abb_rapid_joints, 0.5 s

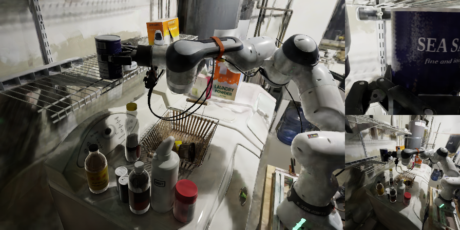R joints 116 -56 -89 -114 8 207 -61, 779 70 405, 92 39 -1, -39 92 2, 85. Camera 262 657 632, 33 -78 -53, -91 -42 6
MoveAbsJ [116.2,-55.6,-88.8,-114.4,7.5,207.0,-61.0], vmax, fine, tool0;
g_MoveTo 85.4;

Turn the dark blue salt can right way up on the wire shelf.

MoveAbsJ [116.6,-54.3,-88.4,-113.2,7.7,206.6,-61.1], vmax, fine, tool0;
g_MoveTo 45.1;
